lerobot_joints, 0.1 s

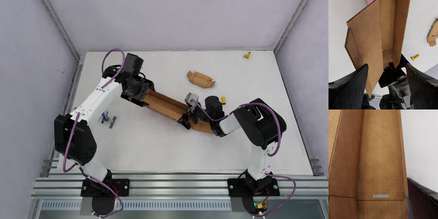R joints 29 110 36 51 -31 -12, 337 -30 21, 45 83 -35, 88 -48 0, 78. L joints -23 96 85 -56 1 -85, 348 119 167, 36 -18 -91, 80 -44 40, 59. Camera -167 21 946, 50 4 -87, 0 -100 -4
{"right_j1.pos": 28.7, "right_j2.pos": 109.9, "right_j3.pos": 36.0, "right_j4.pos": 50.7, "right_j5.pos": -31.0, "right_j6.pos": -12.2, "right_grip.pos": 91, "left_j1.pos": -23.0, "left_j2.pos": 95.7, "left_j3.pos": 85.3, "left_j4.pos": -56.0, "left_j5.pos": 0.6, "left_j6.pos": -84.6, "left_grip.pos": 69}

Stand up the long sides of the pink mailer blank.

{"right_j1.pos": 28.7, "right_j2.pos": 109.9, "right_j3.pos": 36.0, "right_j4.pos": 50.7, "right_j5.pos": -31.0, "right_j6.pos": -12.2, "right_grip.pos": 86, "left_j1.pos": -22.8, "left_j2.pos": 96.6, "left_j3.pos": 86.2, "left_j4.pos": -56.8, "left_j5.pos": 0.0, "left_j6.pos": -84.4, "left_grip.pos": 71}
